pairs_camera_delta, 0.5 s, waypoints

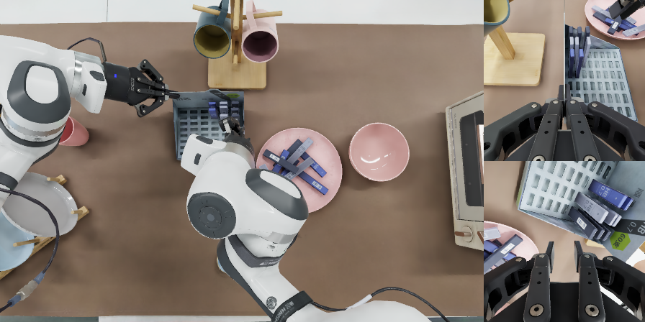R 3 -58 737, 12 -37 92, -42 -86 -29, 28. L -161 -156 747, 77 6 63, 2 99 -12, 3. Camera 854, 0 -12 -99

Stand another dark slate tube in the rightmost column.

R: position x=+52 y=+28 z=+22 rotation rx=-13.5 ry=-1.3 rz=+36.8 grip=-1 | L: position x=-3 y=+1 z=+4 rotation rx=-0.5 ry=-0.5 rz=+0.5 grip=-3
